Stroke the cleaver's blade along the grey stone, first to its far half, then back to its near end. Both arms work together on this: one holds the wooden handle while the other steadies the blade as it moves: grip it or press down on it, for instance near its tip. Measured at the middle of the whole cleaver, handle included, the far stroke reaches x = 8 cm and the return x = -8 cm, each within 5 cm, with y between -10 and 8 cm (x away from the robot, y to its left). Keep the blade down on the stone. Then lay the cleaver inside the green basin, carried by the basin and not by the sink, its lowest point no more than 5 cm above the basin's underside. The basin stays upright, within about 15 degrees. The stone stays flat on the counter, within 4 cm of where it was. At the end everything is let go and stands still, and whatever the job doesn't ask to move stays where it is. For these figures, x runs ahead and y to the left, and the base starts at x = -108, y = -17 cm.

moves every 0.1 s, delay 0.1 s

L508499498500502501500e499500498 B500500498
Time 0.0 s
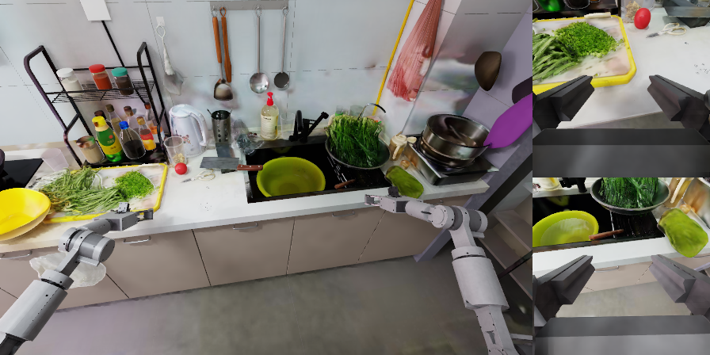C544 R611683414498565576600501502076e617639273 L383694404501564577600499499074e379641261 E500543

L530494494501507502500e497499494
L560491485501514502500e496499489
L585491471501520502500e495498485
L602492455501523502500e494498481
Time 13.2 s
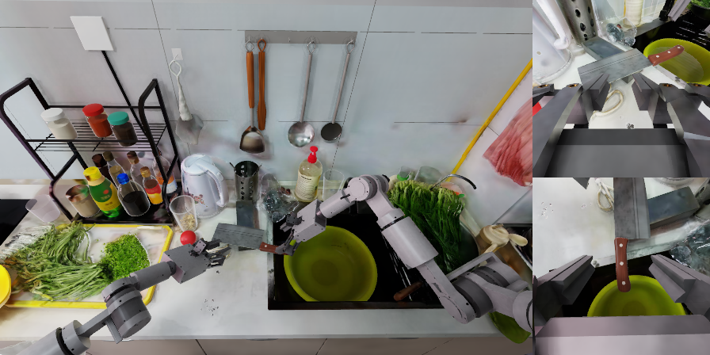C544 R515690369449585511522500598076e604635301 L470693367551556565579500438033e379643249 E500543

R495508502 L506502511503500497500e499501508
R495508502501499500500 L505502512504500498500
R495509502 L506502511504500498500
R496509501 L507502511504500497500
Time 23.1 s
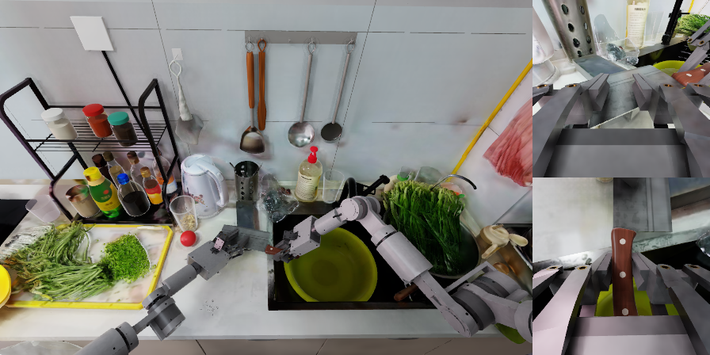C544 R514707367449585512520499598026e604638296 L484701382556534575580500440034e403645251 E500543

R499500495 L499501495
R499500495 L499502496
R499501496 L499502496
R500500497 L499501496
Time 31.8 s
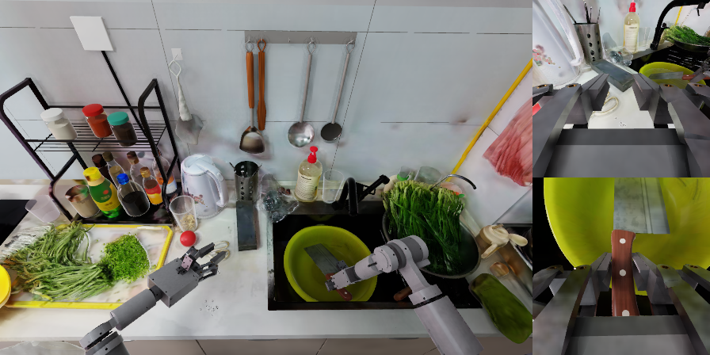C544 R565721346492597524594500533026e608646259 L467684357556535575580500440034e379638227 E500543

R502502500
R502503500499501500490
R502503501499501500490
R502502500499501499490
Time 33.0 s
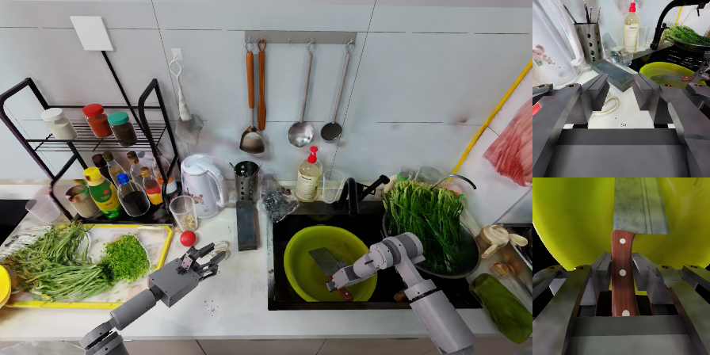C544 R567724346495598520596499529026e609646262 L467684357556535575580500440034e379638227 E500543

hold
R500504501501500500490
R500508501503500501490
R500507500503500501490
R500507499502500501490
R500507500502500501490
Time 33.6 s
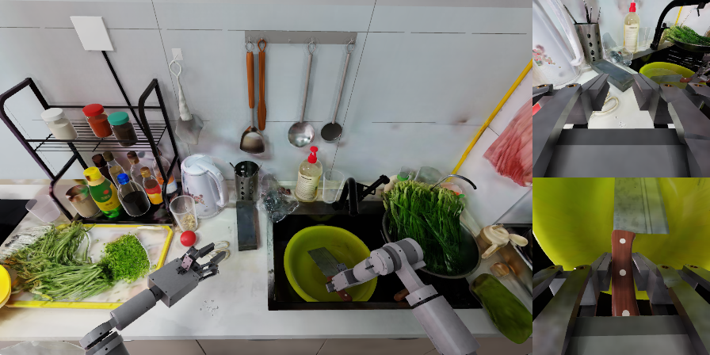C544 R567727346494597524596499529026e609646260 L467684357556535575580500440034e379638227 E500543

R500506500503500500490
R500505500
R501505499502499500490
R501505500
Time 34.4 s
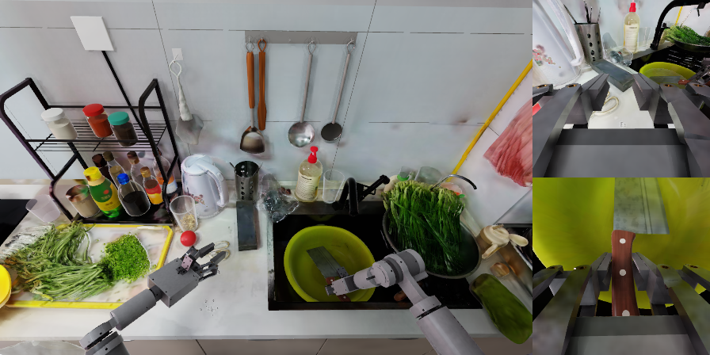C544 R567731346492595529596499529026e611646255 L467684357556535575580500440034e379638227 E500543

R500503499
R500503499
R500503500501500500490
R500504500
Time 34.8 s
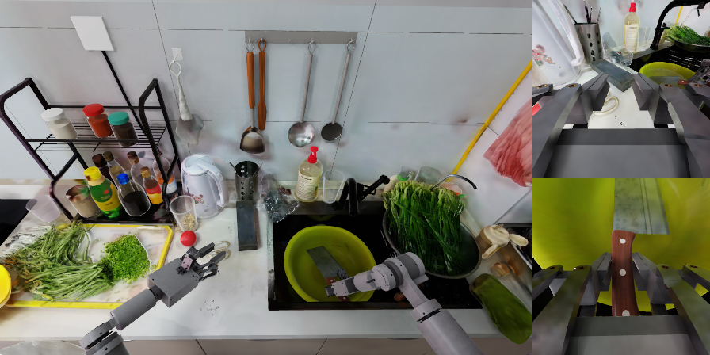C544 R567732347492595531596498529026e612646254 L467684357556535575580500440034e379638227 E500543

R500504500501500501490
R501503500502500501490
R501503499
R500504499
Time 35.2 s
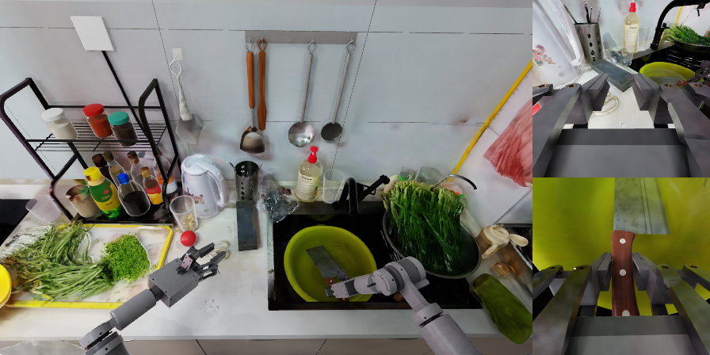C544 R566733347491594533596499530026e613646253 L467684357556535575580500440034e379638227 E500543

R500502499
hold
hold
hold
R500501499501500500530
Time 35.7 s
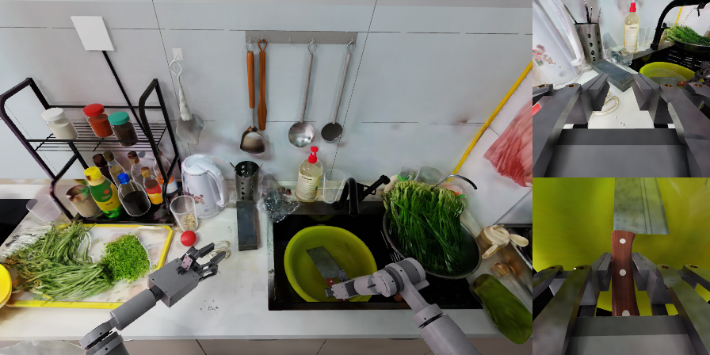C544 R567734347491594533596499530026e613646252 L467684357556535575580500440034e379638227 E500543

R500501500501500500530
R500500500500500500527
R500499501500500500509
hold
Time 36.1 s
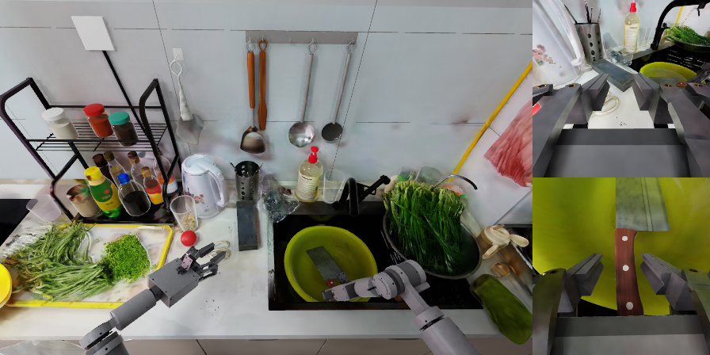C544 R567735345491594533596498529055e613646251 L467684357556535575580500440034e379638227 E500543

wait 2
R501494498
R502489496
R502488495
R501488495
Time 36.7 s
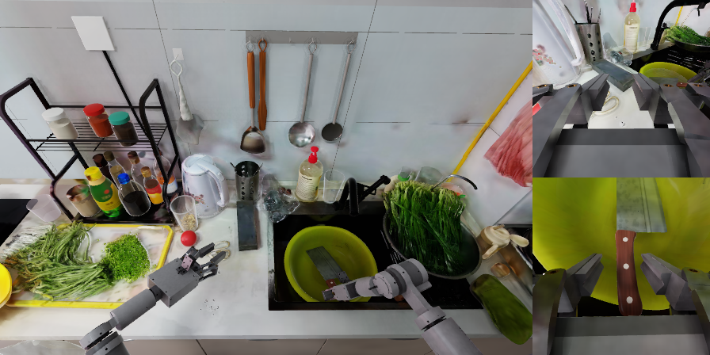C544 R567732345491594533595499530055e613645251 L467684357556535575580500440034e379638227 E500543

R501488495
R501488495
R501491496
R502490496
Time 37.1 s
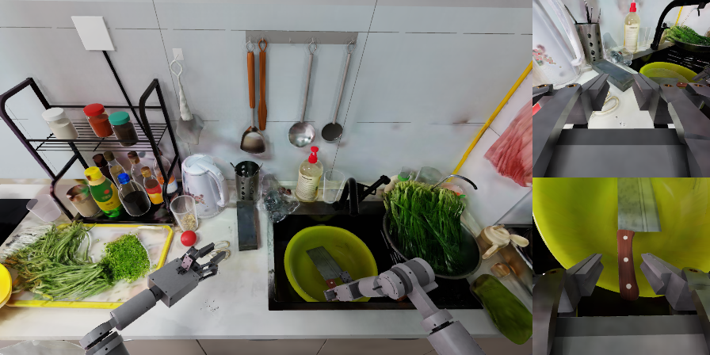C544 R567727342491594533596499530055e614645249 L467684357556535575580500440034e379638227 E500543

R502488496
R501488495
R501491496
R501490496
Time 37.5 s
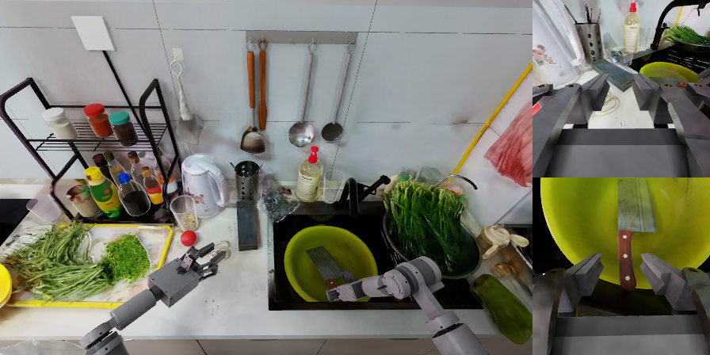C544 R568721340491594533595499530055e614645247 L467684357556535575580500440034e379638227 E500543

R501488495
R502488496
R501491497
R501490496
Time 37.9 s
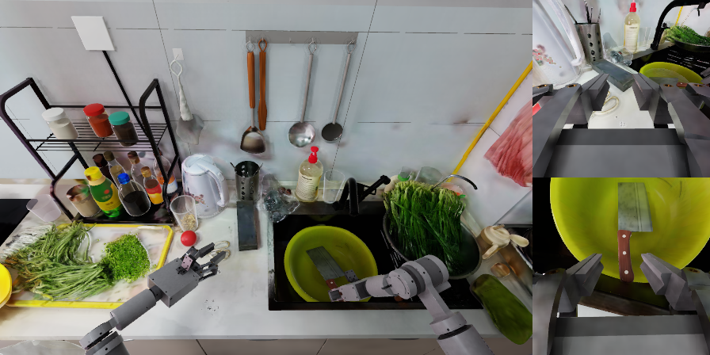C544 R568717339491594533595499530055e615645246 L467684357556535575580500440034e379638227 E500543

R502488495
R502487496
R501491497
R501491496
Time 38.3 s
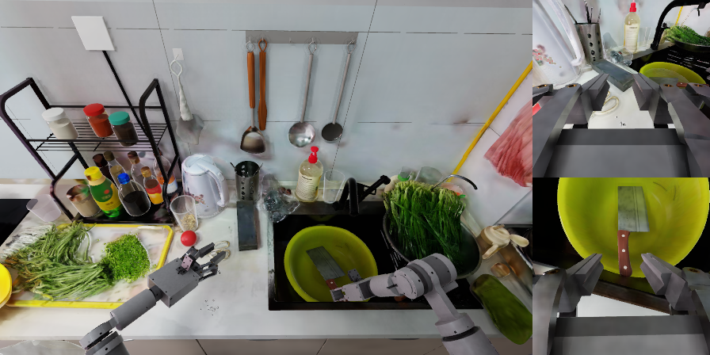C544 R569712337491594533595499530055e615645245 L467684357556535575580500440034e379638227 E500543

R501488495
R501490496
R501495499
hold
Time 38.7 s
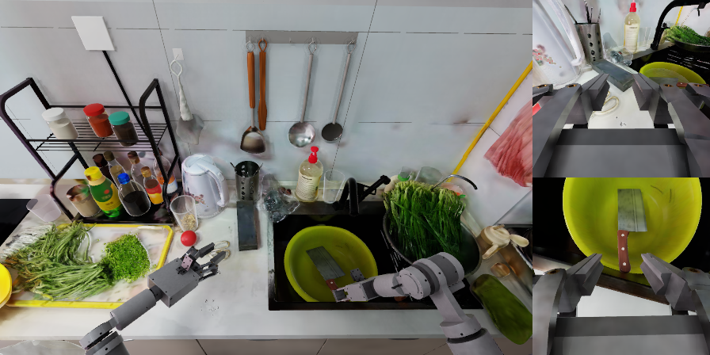C544 R569708336491594533595498530055e615645245 L467684357556535575580500440034e379638227 E500543

hold
hold
hold
hold
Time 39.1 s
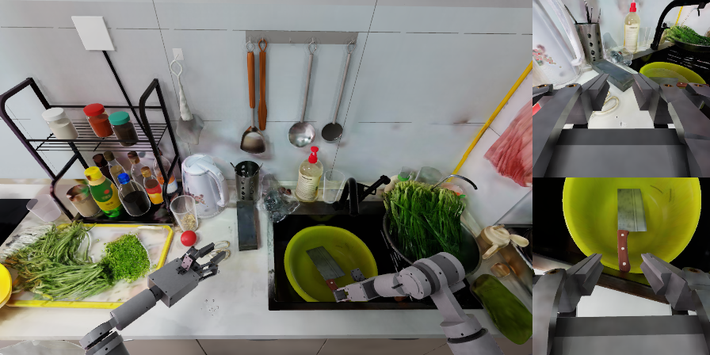C544 R569708336491594533595498530055e615645245 L467684357556535575580500440034e379638227 E500543

hold
hold
hold
hold
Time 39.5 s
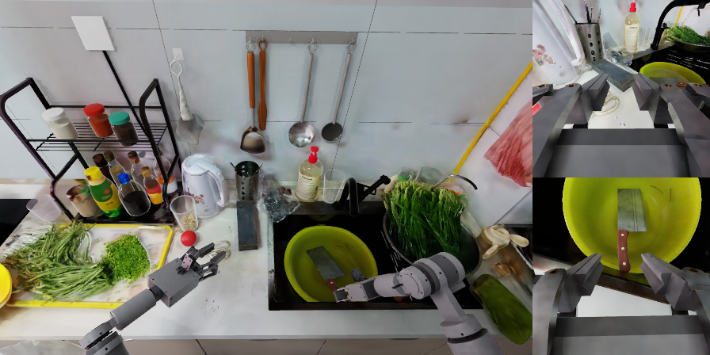C544 R569708336491594533595498530055e615645245 L467684357556535575580500440034e379638227 E500543

hold
hold
hold
hold
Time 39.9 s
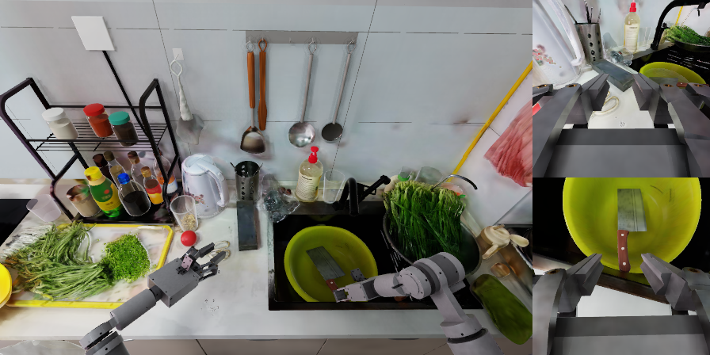C544 R569708336491594533595498530055e615645245 L467684357556535575580500440034e379638227 E500543

done
